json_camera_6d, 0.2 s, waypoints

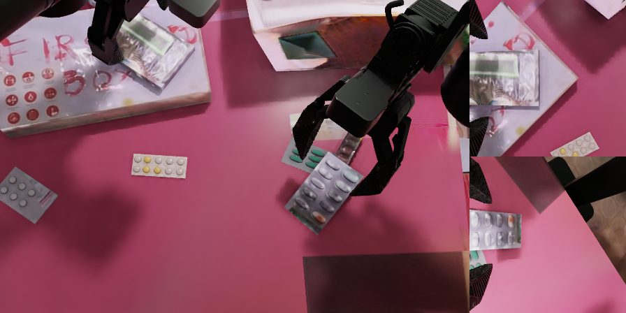R 123 29 841, -31 67 68, -77 -59 23, 78. L -132 -168 889, -1 32 95, -56 78 -28, 94. Camera 856, 0 -32 -95
{"right": {"position": [0.123, 0.029, 0.841], "rotation": [-0.554, 0.451, -0.700, -0.772, -0.592, 0.229], "gripper": 0.078}, "left": {"position": [-0.132, -0.168, 0.889], "rotation": [0.827, 0.535, -0.171, -0.562, 0.780, -0.276], "gripper": 0.094}}

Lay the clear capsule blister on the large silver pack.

{"right": {"position": [0.123, 0.029, 0.841], "rotation": [-0.555, 0.451, -0.699, -0.772, -0.593, 0.230], "gripper": 0.079}, "left": {"position": [-0.138, -0.159, 0.887], "rotation": [0.826, 0.536, -0.173, -0.563, 0.779, -0.277], "gripper": 0.093}}
